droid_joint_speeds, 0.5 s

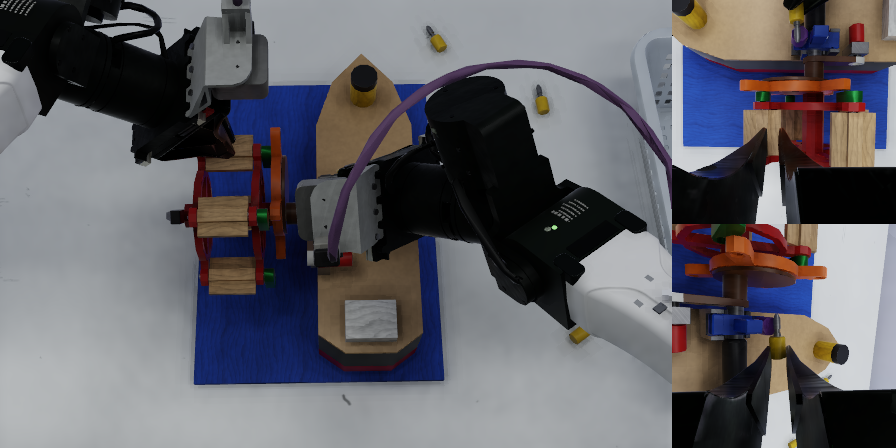R joints 36 89 60 -9 -24 -65, 331 -13 152, 34 76 -56, 79 10 61, 12. L joints -16 103 92 -58 44 62, 352 101 179, 5 -75 -66, -100 -5 -2, 9. Camera 4 4 860, 37 0 -93, 2 -100 1

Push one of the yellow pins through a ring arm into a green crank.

[0.04, 0.13, 0.02, 0.18, 0.08, 0.02, 1.00, 0.00, 0.01, 0.01, -0.01, 0.00, 0.00, 0.89]
